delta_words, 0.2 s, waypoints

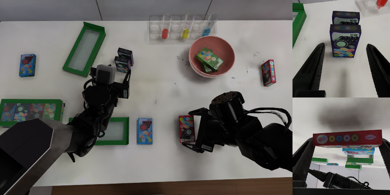R 131 581 87, -49 85 20, -26 7 -96, 87. L -88 547 264, 22 30 93, 97 0 -23, 61. Camera 622, 0 95 31, 100 0 0

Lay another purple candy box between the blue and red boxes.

R left 3 down 13 near 3 tipright 1 close 5 L right 3 down 22 away 16 tipnear 1 open 1
